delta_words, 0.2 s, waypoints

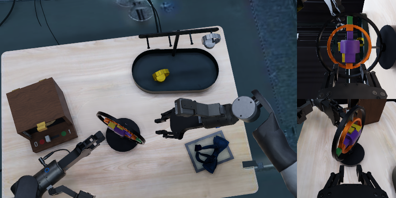R 32 989 227, -87 50 -5, -5 0 100, 27. L -145 1012 201, 77 0 63, 0 100 0, 46. Camera 1121, 0 95 30, 100 0 0

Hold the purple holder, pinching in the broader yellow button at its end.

R right 0 tipaway 0 close 1 L right 0 close 2
